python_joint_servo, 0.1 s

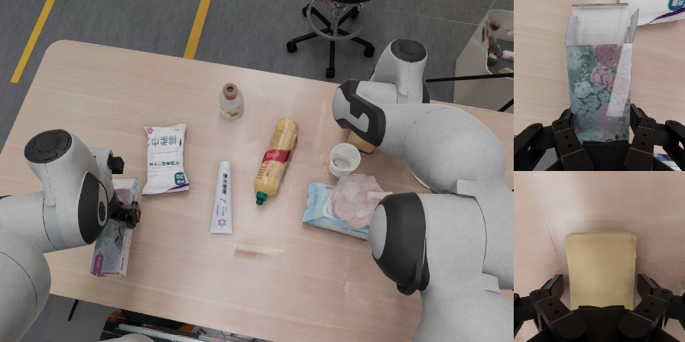R joints 4 45 0 -94 -1 138 -27, 674 -204 18, -3 -1 -100, -24 -97 1, 85. L joints 29 -18 -14 -167 -7 141 -34, 291 337 125, -13 -3 -99, 18 -98 1, 58. Camera 148 -2 1010, 34 6 -94, 18 -98 0
right.servo_j([0.067, 0.786, 0.005, -1.647, -0.011, 2.406, -0.463])
right.gripper.move(0.085)
left.servo_j([0.511, -0.319, -0.248, -2.911, -0.116, 2.461, -0.600])
left.gripper.move(0.058)

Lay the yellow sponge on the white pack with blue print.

right.servo_j([0.060, 0.776, 0.010, -1.669, -0.006, 2.442, -0.470])
right.gripper.move(0.083)
left.servo_j([0.580, -0.261, -0.198, -2.882, -0.046, 2.535, -0.509])
